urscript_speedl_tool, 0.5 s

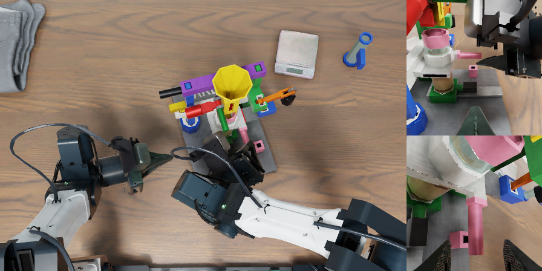R 86 816 250, 28 48 83, 69 -70 17, 40. L -74 783 221, 94 19 28, 28 -1 -96, 0. Camera 925, 0 95 33, 100 0 0

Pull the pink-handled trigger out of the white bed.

speedl(in_tool([0.001, 0.001, 0.032, -0.01, -0.02, -0.01]), a=5) # right
rq_move(140) # right
speedl(in_tool([0.001, 0.001, 0.000, -0.01, 0.01, 0.00]), a=5) # left
rq_move(255) # left
